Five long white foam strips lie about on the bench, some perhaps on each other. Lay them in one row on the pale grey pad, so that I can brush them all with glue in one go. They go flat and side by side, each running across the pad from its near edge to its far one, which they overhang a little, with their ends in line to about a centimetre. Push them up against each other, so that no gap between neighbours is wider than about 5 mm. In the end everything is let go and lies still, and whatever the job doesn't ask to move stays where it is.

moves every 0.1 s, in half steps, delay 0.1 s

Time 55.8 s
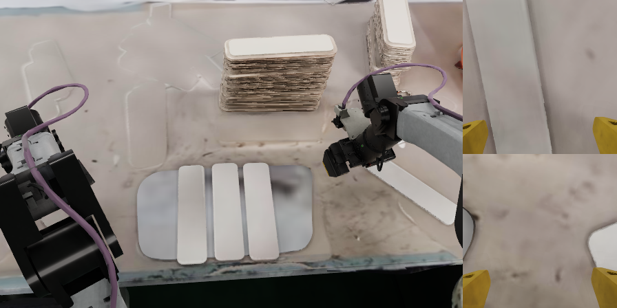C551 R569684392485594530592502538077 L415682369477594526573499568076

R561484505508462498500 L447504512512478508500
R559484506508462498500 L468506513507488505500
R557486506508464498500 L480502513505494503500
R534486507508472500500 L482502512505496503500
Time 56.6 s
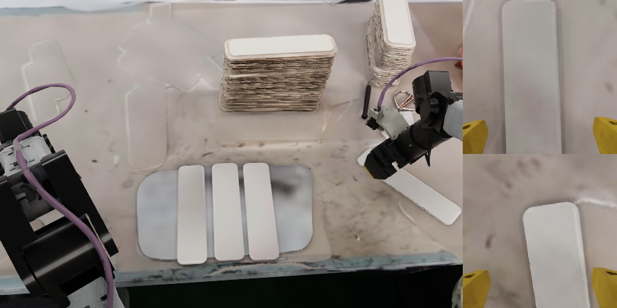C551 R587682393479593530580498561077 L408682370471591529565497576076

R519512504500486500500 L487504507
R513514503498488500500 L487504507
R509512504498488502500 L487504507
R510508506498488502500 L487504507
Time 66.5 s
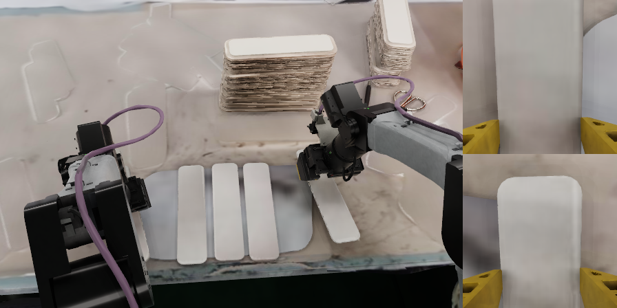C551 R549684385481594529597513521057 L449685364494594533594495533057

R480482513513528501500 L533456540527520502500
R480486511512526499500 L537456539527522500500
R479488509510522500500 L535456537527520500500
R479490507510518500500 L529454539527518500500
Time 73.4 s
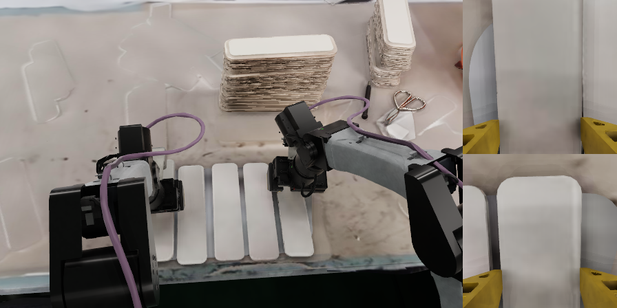C551 R535691382488594531599512504057 L466689370505592539599492508056

hold
L497504495498498498500
L495506489494498499500
L495506487494498499500
L495512487492498500500
L497518486491498498500
L497518486491498498500
L499524486489498498500
L499528484487498499500
L498530482487498499500
L498536482485498497500
L498538480485498497500
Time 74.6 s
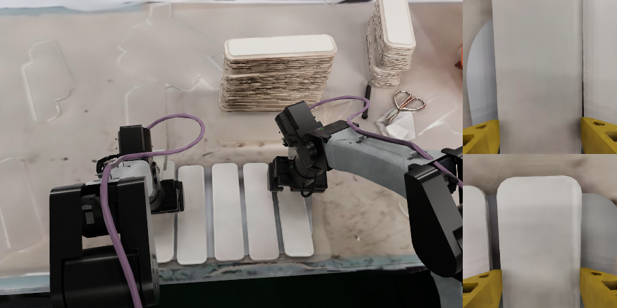C551 R535691382488594531599512504057 L466690370505592538599491508056

L498536480485498497500
L500538480485498497500
L500500500500500500500
hold
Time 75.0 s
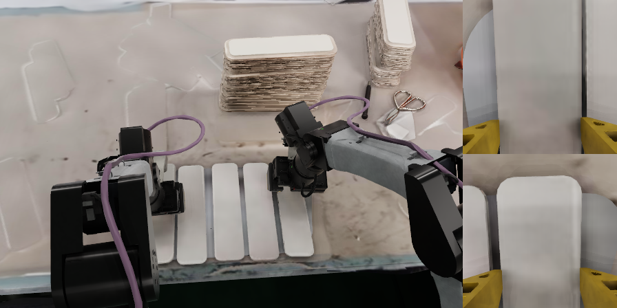C551 R535691382488594531599512504057 L466691370505593537599491508056

hold
hold
R500500500500500500522 L498500498500500500514
R500498500500500500522 L498500500500500500514
R502498500500500500513 L498500498500500500509
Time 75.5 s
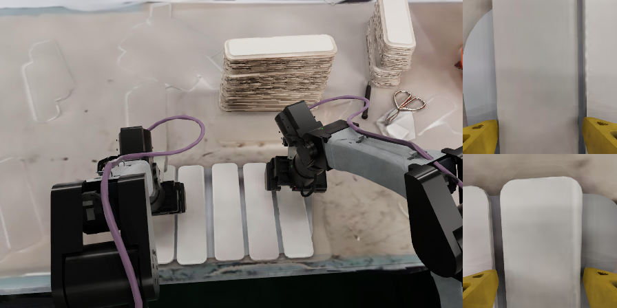C551 R535691382487594531599512505071 L466691370505593537599491508065

R502498500
R508470507506502501500 L508502498
R513444513511504506500 L516504499498500500500
R519416510513504501500 L520504500
R526388507514502499500 L522504499
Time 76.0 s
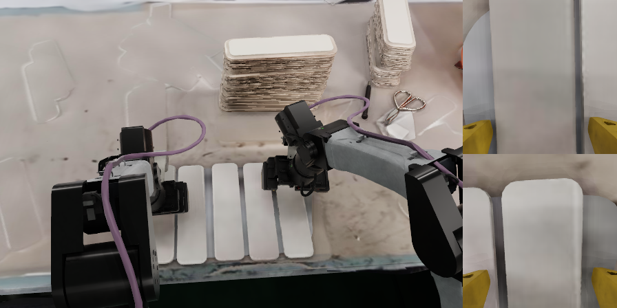C551 R535690382487594532599513504078 L467691370506593537599491507070

R524380505516500499500 L518504498
R531378501518498496500 L514504497496494501500
R543386493515498495500 L513506495496494501500
R549402489512500491500 L511504495497494503500
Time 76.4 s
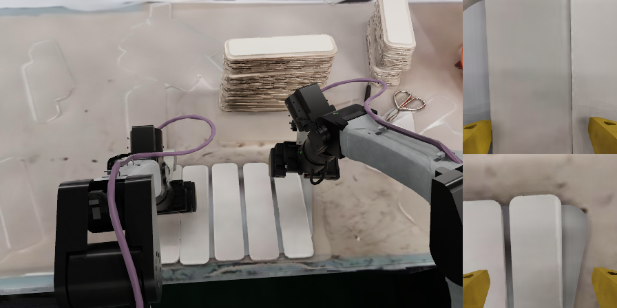C551 R539677382487593536599512504078 L471691370507593537599490505070

R557404488512500491500 L513506495497494503500
R562406484512498491500 L515506495497494503500
R558412483512498491500 L513506495496494501500
R563412480512496491500 L511506495496494501500
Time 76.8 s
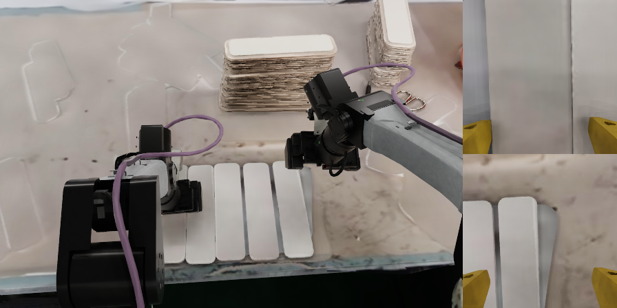C551 R546667381491592538600508504078 L474691370507593537599490505070

R565422478510496492500 L511506495497494503500
R562432476508496490500 L511506495497494503500
R549450479507498492500 L509504496497496503500
R538460477507496492500 L505506495497494503500
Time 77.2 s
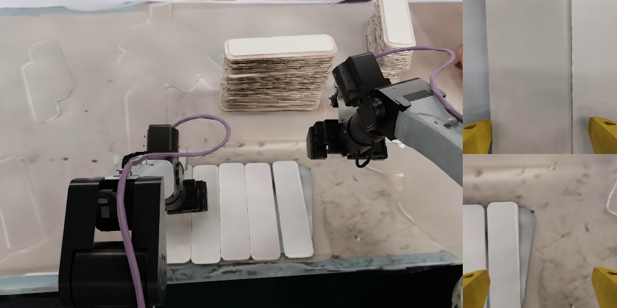C551 R555657379493591542600506505078 L477691370507593537599490506070

R534466478505496493500 L503506495497494503500
R535466480505498493500 L503506495
R533462483507498494500 L503504495
R531462485507498496500 L501504496
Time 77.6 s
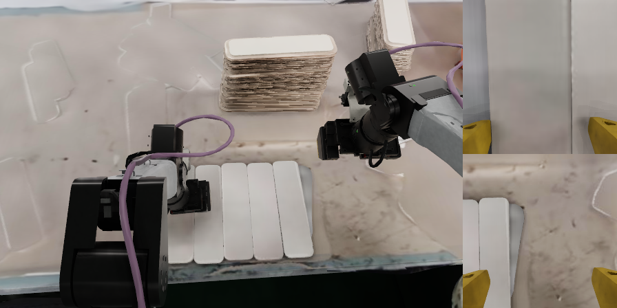C551 R559654377495591542600503506078 L478691370507593537599490506070

R528464486507498496500 L501506496
R524468487507498496500 L501506496
R522472487507498496500 L501506496
R522472487507498496500 L501504496
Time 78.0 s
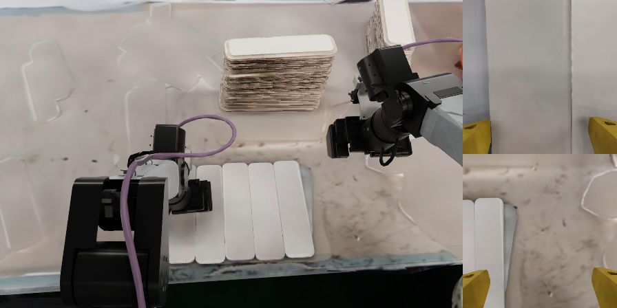C551 R563652376496590543600502506078 L479691370507593537599490506070

R518472488505500497500 L499504496
R514474491506500499500 L497506497
R508476492506500499500 L497506497
R507476494508500498500 L497504497
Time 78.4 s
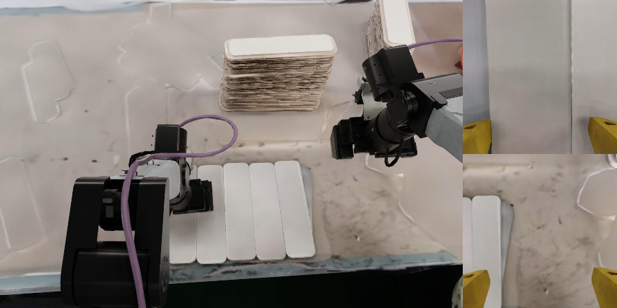C551 R564651375496591542600501506078 L479691370507593537599490506070

R507474494508500498500 L497506497
R507474494508500498500 L497504497
R507474494508500498500 L497504497
R507476494508500498500 L497504497
R507474494508500498500 L497506497
R505478495506500501500 L497504497
R505486495 L497504497
